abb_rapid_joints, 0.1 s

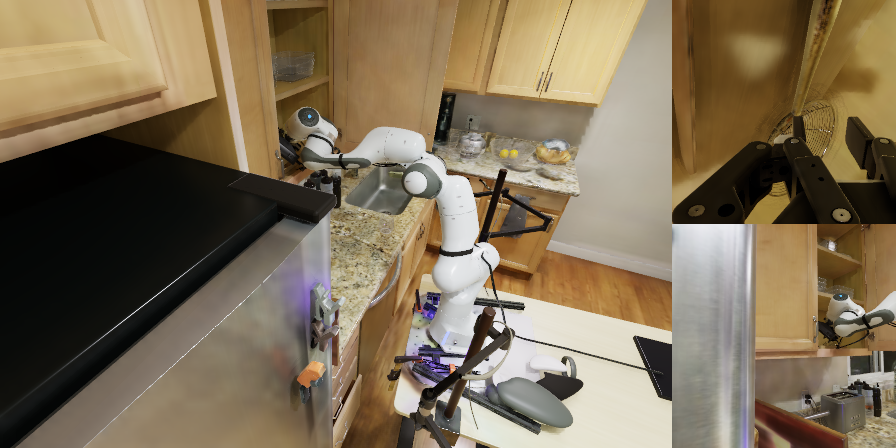R joints -38 24 30 -72 -52 140 101, 802 -278 570, 65 -53 -54, 72 21 66, 32. Camera 125 901 1083, 28 -77 -57, -94 -34 0
MoveAbsJ [-37.9,23.6,29.7,-72.1,-51.7,139.5,101.0], vmax, fine, tool0;
g_MoveTo 32.5;

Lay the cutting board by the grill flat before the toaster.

MoveAbsJ [-42.0,15.3,28.6,-82.9,-55.2,149.4,100.9], vmax, fine, tool0;
g_MoveTo 32.1;
